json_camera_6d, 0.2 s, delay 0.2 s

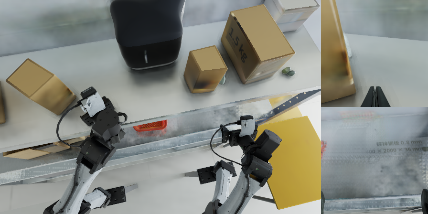R 322 82 785, -16 -55 82, 98 -15 9, 98. L -253 -38 599, -64 -70 33, 77 -57 28, 3. Camera 983, 0 -36 -93
{"right": {"position": [0.322, 0.082, 0.785], "rotation": [-0.075, -0.822, -0.565, 0.985, -0.150, 0.088], "gripper": 0.098}, "left": {"position": [-0.253, -0.038, 0.599], "rotation": [0.010, -0.437, -0.899, 0.772, -0.569, 0.285], "gripper": 0.003}}

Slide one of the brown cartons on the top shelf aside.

{"right": {"position": [0.321, 0.082, 0.785], "rotation": [-0.075, -0.822, -0.565, 0.985, -0.150, 0.088], "gripper": 0.098}, "left": {"position": [-0.276, -0.094, 0.609], "rotation": [-0.005, -0.389, -0.921, 0.680, -0.677, 0.282], "gripper": 0.003}}
